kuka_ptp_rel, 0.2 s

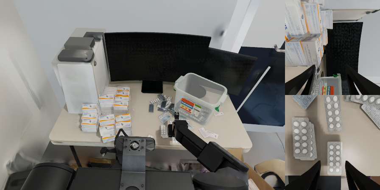R joints -36 29 55 -83 -49 -41 65, 495 -205 44, 32 0 -95, 0 -100 0, 45. L joints -6 -3 -29 106 90 12 40, 403 99 160, 98 19 -4, 4 -2 100, 56. Camera -124 -22 945, 73 2 -69, 4 -100 1

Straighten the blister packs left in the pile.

R: PTP_REL {A1 0.05, A2 -0.09, A3 0.01, A4 0.04, A5 0.16, A6 -0.12, A7 0.10}
R: GRIP(45.5)
L: GRIP(56.5)
